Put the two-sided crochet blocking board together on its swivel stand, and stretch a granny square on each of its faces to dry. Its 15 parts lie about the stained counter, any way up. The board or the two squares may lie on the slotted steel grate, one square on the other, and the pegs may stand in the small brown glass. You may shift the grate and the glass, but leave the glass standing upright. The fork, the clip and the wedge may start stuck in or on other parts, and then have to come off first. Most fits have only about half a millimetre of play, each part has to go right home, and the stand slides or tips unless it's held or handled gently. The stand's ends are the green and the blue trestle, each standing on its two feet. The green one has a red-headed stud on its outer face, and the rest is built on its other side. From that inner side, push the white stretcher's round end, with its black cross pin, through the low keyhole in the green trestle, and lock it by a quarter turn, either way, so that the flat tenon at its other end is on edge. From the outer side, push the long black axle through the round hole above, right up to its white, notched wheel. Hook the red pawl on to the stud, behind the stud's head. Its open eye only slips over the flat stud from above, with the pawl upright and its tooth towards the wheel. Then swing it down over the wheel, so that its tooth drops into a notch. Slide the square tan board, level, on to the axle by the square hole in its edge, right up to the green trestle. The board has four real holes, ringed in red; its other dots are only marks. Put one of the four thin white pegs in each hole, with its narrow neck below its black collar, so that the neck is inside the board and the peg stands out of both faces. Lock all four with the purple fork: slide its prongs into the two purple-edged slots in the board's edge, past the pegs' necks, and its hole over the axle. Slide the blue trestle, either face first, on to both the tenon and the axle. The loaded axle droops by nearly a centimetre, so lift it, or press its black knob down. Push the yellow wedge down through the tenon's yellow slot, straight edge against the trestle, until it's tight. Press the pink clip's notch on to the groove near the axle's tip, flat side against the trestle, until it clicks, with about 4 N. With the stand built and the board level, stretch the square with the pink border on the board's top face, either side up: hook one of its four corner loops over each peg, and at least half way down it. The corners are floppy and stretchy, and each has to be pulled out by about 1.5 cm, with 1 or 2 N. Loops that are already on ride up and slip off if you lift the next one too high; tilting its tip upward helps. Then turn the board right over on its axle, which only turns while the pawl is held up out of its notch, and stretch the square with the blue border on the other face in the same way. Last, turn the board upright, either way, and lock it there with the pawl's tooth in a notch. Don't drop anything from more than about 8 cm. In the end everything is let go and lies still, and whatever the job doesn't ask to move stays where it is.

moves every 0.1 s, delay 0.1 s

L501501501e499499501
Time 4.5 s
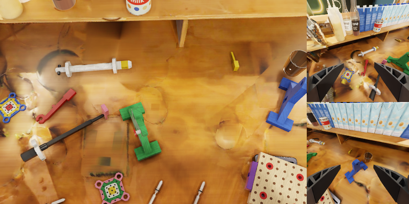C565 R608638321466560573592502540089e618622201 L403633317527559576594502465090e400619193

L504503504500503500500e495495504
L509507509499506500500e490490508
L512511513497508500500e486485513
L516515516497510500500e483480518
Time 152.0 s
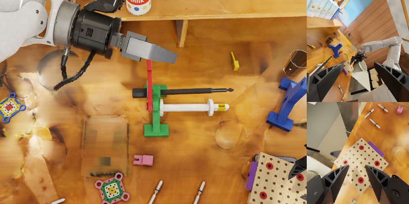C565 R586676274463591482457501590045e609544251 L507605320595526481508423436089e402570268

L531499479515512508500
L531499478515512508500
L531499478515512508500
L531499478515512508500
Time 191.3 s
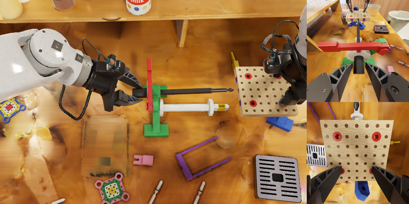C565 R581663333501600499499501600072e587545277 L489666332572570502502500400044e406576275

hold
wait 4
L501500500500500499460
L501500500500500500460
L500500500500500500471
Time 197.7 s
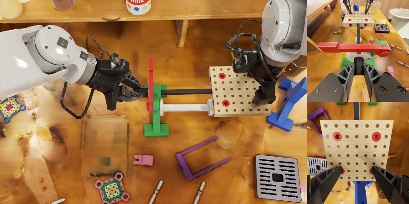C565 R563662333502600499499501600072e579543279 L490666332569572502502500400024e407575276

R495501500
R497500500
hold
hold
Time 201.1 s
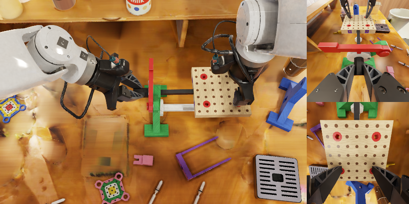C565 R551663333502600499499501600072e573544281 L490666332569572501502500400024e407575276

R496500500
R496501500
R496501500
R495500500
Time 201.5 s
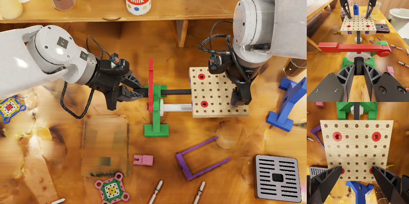C565 R550663333502600499499501600072e572544282 L490666332569572501502500400024e407575276

R495500500
R496500500
R496501500
R496501500
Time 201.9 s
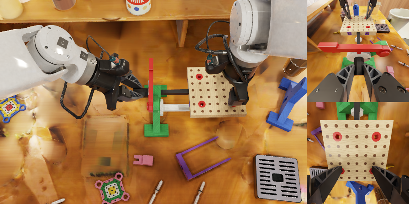C565 R548663333502600499499501600072e571544282 L490666332569572501502500400024e407575276

R495500500
R495500500
R496501500
R495501500
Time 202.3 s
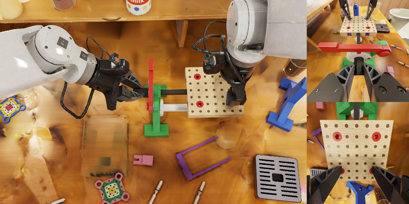C565 R547663333502600499499501600072e571544282 L490666332569572501502500400024e407575276

R493500500
R492500500
R491500500
R500500500500500500490
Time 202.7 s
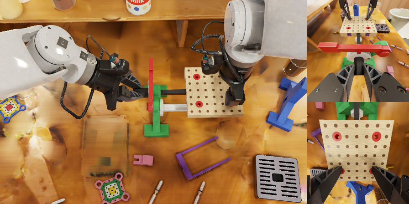C565 R547663333503600499499501600072e570544282 L490666332569572501502500400024e407575276

R500500500
hold
hold
R501500500500500500514
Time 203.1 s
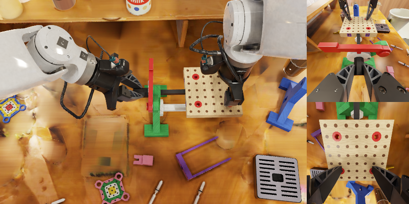C565 R546663333503600499499501600072e570544282 L490666332569572501502500400024e407575276

hold
hold
R501500500500500500495
R501500500500500500495
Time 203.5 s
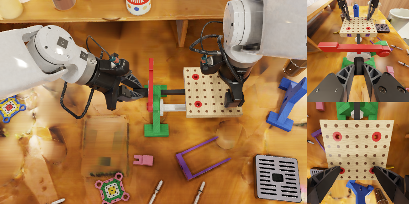C565 R546663333503600499499501600080e570544282 L490666332569572501502500400024e407575276

hold
hold
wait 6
R500494500
R500487500
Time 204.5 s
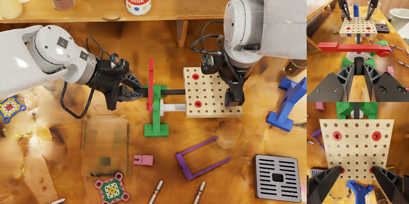C565 R546662333503600499499501600076e570544282 L490666332569572501502500400024e407575276

R504488501500500502460
R508493500500500504460
R513498499500501505460
R513499500500501506476
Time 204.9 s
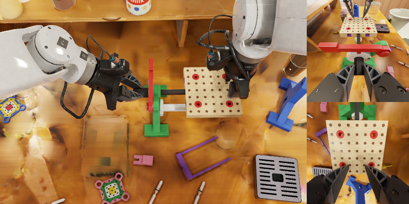C565 R548659333499600499499501600037e573542280 L490666332569572501502500400024e407575276

R510500500500501504488
R509500500500500504500
R509500500500500504500
R510500500499501504500
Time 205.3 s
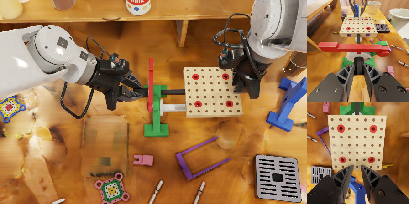C565 R552659333492600499499501600020e579542278 L490666332569572501502500400024e407575276

R508501499499500504500
R508501501500500504500
R508501501500501503500
R506500501500501502500
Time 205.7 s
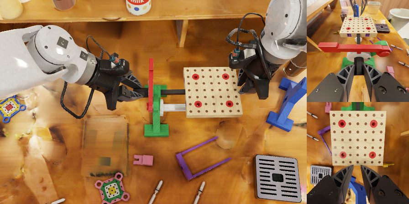C565 R556659333487599498499501600020e583543277 L490666332569572501502500400024e407575276

R504502501501500502500
R503503501
R502504500
R502505500499500501500
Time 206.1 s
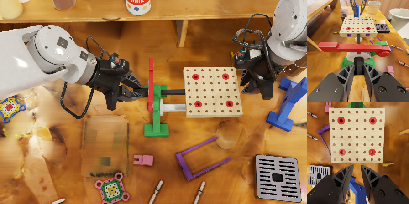C565 R557660333485599499499500600020e585544277 L490666332569572501502500400024e407575276

R502505500
R502505500
R500505500
R500505500
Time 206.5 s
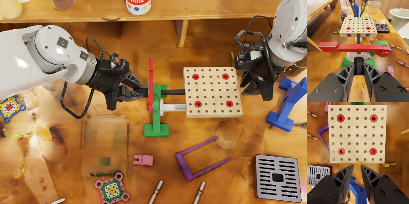C565 R558662333484599499499501600020e586545278 L490666332569572501502500400024e407575276

R499505500
R499505500
R499505501
R499505501
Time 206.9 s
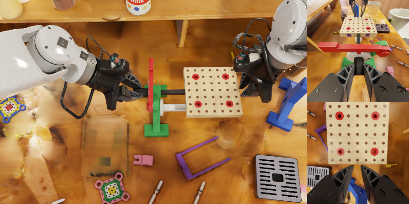C565 R558664333484599499499501600020e586546278 L490666332569572501502500400024e407575276

R499503501
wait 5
R498500500
R496500500
R495500500
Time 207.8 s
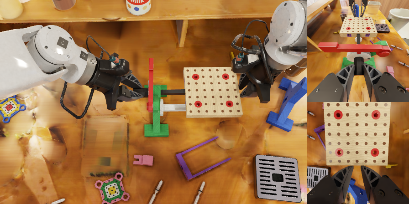C565 R557665333484599499499501600020e585547279 L490666332569572501502500400024e407575276

R495501499
R495501499
R495500499
R494500499
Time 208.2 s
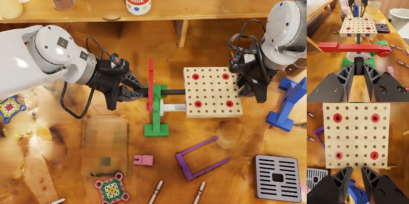C565 R555665333484599499499501600020e585547280 L490666332569572501502500400024e407575276

R495500499
R495500499
R495500499
R494501498
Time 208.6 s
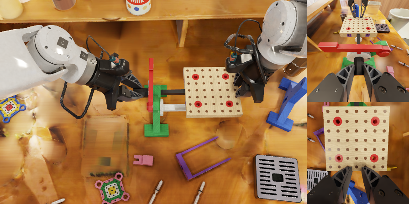C565 R554665333484599499499501600020e584547280 L490666332569572501502500400024e407575276

R494501498
R494500498
R493500499
R494500498
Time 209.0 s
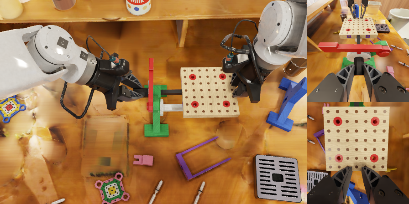C565 R552665333484599499499501600020e583547280 L490666332569572501502500400024e407575276

R494500499
R494500499
R494500499
R495500499
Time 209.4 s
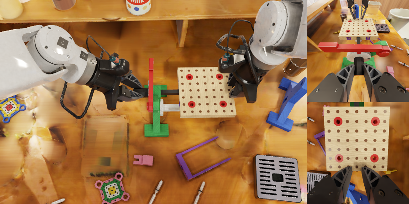C565 R550665333484599499499501600020e582547281 L490666332569572501502500400024e407575276

R495500499
R494501499
R494501499
R494500499
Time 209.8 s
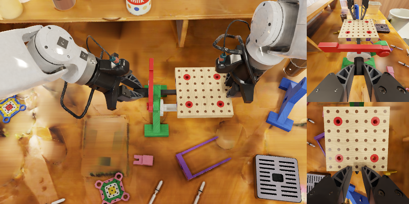C565 R548665333484599499499501600020e581547281 L490666332569572501502500400024e407575276

R494500499
R494500499
R495500499
R494500499
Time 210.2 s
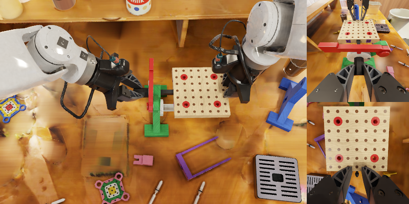C565 R546665333484599499499501600020e580547282 L490666332569572501502500400024e407575276

R494500499
R494500499
R495500500
R494500500
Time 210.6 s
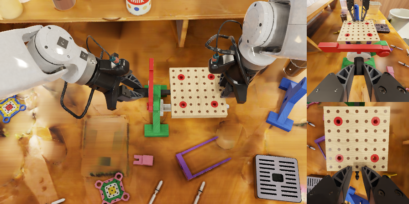C565 R544665333484599499499501600020e579547282 L490666332569572501502500400024e407575276

R495500499
R494500499
R494500499
R494500499
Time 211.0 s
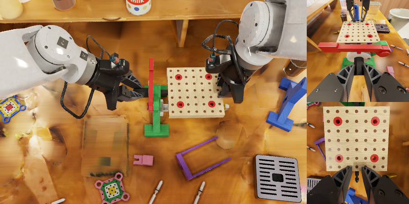C565 R543665333484599499499501600020e578547282 L490666332569572501502500400024e407575276

R496500499
R496500499
R495500499
R495500499
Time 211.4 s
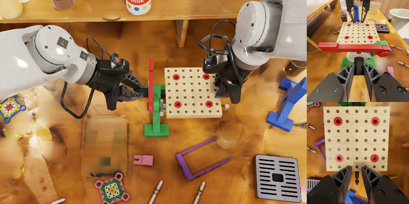C565 R541665333484599499499501600020e578547283 L490666332569572501502500400024e407575276

R495500499
R496500500
R496500500
R496500500
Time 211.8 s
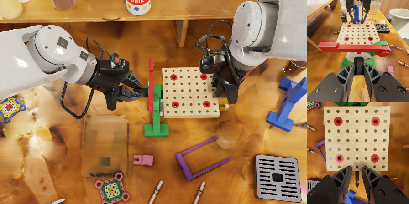C565 R540665333484599499499501600020e577547283 L490666332569572501502500400024e407575276

R496500499
R496500499
R497500499
hold
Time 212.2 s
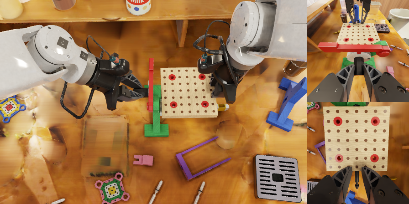C565 R538665333484599499499501600020e576547283 L490666332569572501502500400024e407575276

hold
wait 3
R502485500
R505471500
R505457503
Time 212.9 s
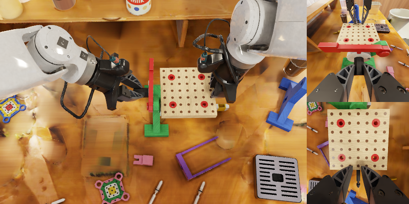C565 R538663332484599498499502600020e576546283 L490666332569572501502500400024e407575276

R505453501
R503447502
R502444503
R501465504
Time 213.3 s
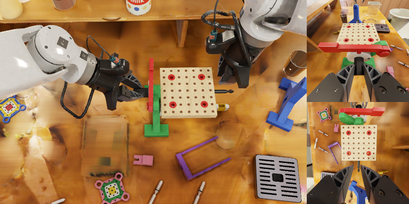C565 R539642332484599497499503600020e578537274 L490666332569572501502500400024e407575276

R500488503
hold
hold
R499503497499498501500e504502501
R494514488496491504500e510509507
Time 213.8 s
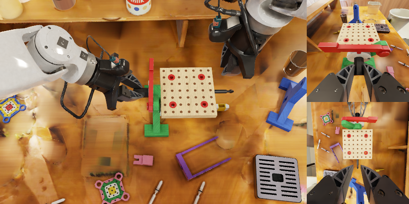C565 R539636332484599498498501600020e578536271 L490666332569572501502500400024e407575276

R488528474492481508500e518519514
R484537459489474512500e525528519
R484539449487469515500e530536520
R488538442487466517500e532542519
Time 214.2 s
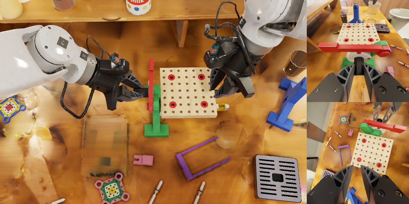C565 R534648320474595481467510594020e585544276 L490666332569572501502500400024e407575276

R494534440488465518500e533546515
R501529441489467518500e532546509
R506523449492471517500e529543504
R510519458494475514500e525537500
